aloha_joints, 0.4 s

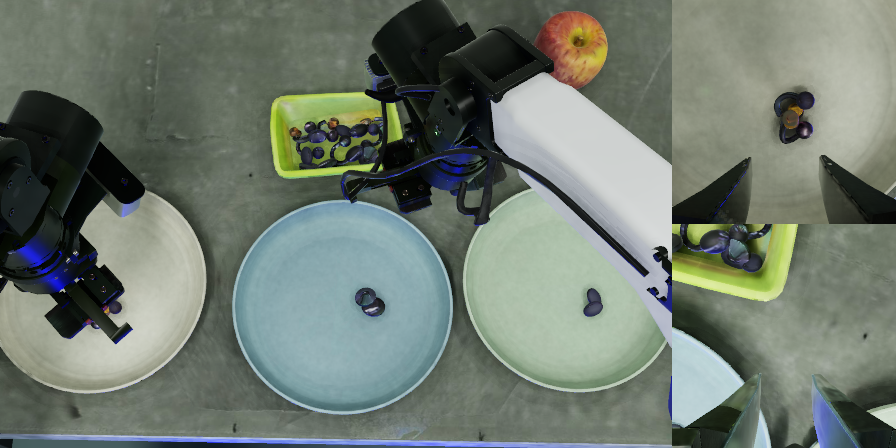R joints 34 115 93 -59 0 12, 352 -78 64, 10 6 -99, 36 -93 -2, 25. L joints -17 87 60 -62 -1 27, 242 230 71, -2 0 -100, -69 -72 1, 33. Camera 26 6 866, 34 0 -94, 3 -100 1
[-0.302, 1.516, 1.045, -1.086, -0.014, 0.465, 0.37, 0.587, 2.015, 1.626, -1.035, 0.005, 0.203, 0.28]

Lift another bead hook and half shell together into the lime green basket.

[-0.302, 1.516, 1.045, -1.086, -0.014, 0.465, 0.37, 0.400, 1.732, 1.264, -1.050, -0.003, 0.139, 0.27]
